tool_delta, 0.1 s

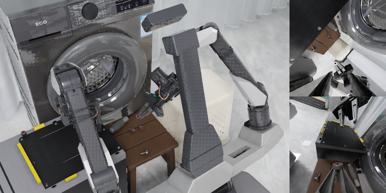R -15 1020 1006, -71 69 -17, -49 -31 81, 4. L -126 960 953, 74 43 52, -10 -69 72, 27. Camera 1467, 0 67 74, 100 0 0

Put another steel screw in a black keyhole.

R528512505505506488496 L482492521504491512501
